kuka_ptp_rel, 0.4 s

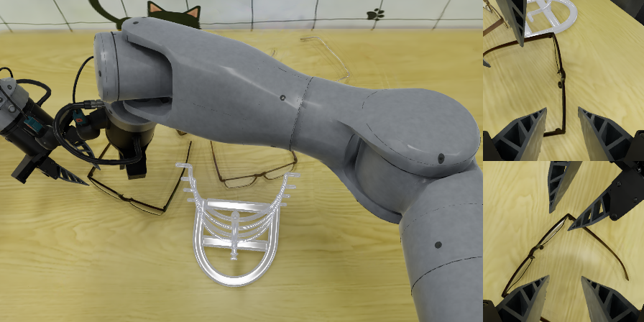R joints -23 -90 3 -69 12 51 61, 362 170 109, -8 26 -96, 98 22 -2, 30. L joints 35 -37 -12 -64 -24 -29 -84, 345 242 69, -34 -56 -75, -86 50 2, 29. Camera 99 -10 849, 32 0 -95, 0 -100 0

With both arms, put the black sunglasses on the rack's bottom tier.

R: GRIP(29.2)
L: PTP_REL {A1 -2.87, A2 0.10, A3 7.63, A4 -1.14, A5 -1.39, A6 -0.45, A7 4.97}
L: GRIP(28.7)
